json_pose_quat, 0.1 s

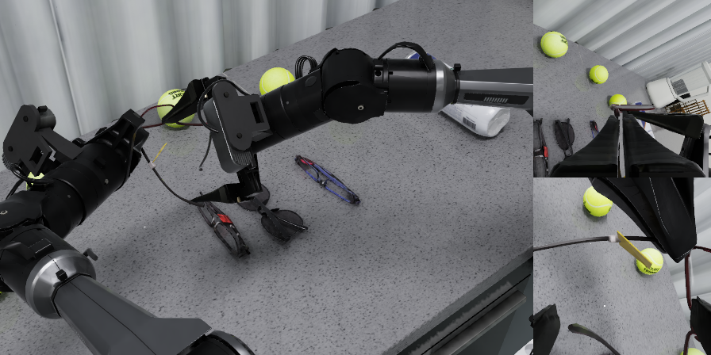R 365 88 203, 62 53 -58, 76 -23 61, 100. L 397 139 241, 54 -81 -22, -32 -44 84, 2. Camera -174 404 724, 58 -47 -67, -63 -78 0
{"right": {"position": [0.365, 0.088, 0.203], "rotation": [0.029, 0.634, 0.622, 0.459], "gripper": 0.100}, "left": {"position": [0.397, 0.139, 0.241], "rotation": [0.529, 0.780, 0.018, 0.333], "gripper": 0.002}}

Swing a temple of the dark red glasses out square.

{"left": {"gripper": 0.000}}
